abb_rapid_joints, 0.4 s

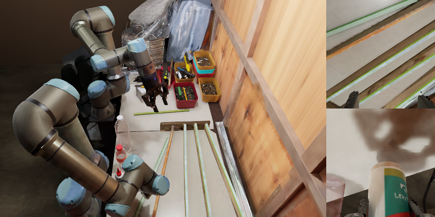R joints 66 -97 137 -83 -82 -172, 182 -223 81, -61 43 -67, -58 -82 0, 42. L joints 30 -107 109 -121 -84 -12, 383 -4 362, 33 -34 -88, 71 70 0, 62. Camera 354 -769 1115, 4 71 -71, 100 -4 1
T_ROB_R: MoveAbsJ [65.7,-96.6,136.5,-82.8,-81.6,-172.0], vmax, fine, tool0;
T_ROB_R: g_MoveTo 41.7;
T_ROB_L: MoveAbsJ [30.0,-106.8,109.5,-120.8,-83.6,-12.3], vmax, fine, tool0;
T_ROB_L: g_MoveTo 62.0;

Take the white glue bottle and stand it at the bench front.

T_ROB_R: MoveAbsJ [65.5,-93.8,138.6,-87.6,-81.9,-172.3], vmax, fine, tool0;
T_ROB_R: g_MoveTo 1.6;
T_ROB_L: g_MoveTo 62.4;
